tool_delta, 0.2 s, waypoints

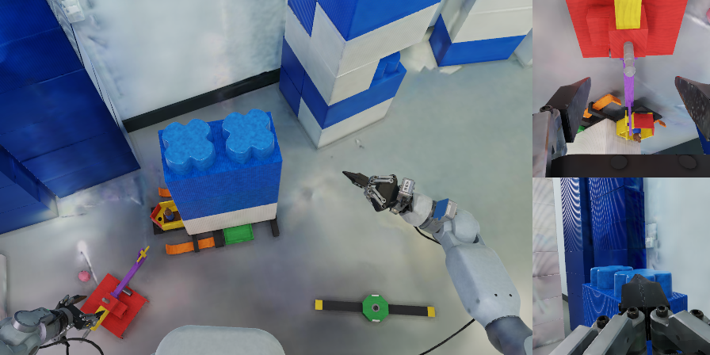R 204 990 438, -90 -24 38, 40 -6 91, 0. L -462 1388 199, 26 88 39, -83 0 56, 69. Camera 1570, 2 92 40, 100 -2 0

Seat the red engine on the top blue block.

R501499500500500500500 L510498501499501498501
